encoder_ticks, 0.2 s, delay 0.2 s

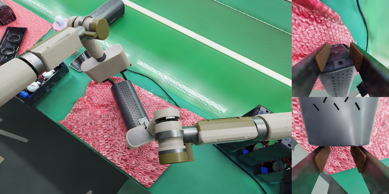R joints -22 104 -74 -119 -87 -107, 396 90 70, 12 4 -99, 27 -96 -1, 42. L joints 11 78 -48 -101 69 -46, 642 157 72, 0 -36 -93, 25 -90 34, 42. Camera 234 165 682, 47 -14 -87, -14 -99 9
1793,3230,1205,691,1062,828,42,2178,2934,1504,898,2834,1525,42

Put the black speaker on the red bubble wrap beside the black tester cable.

1830,3226,1179,712,1050,856,42,2153,2934,1507,869,2865,1533,42
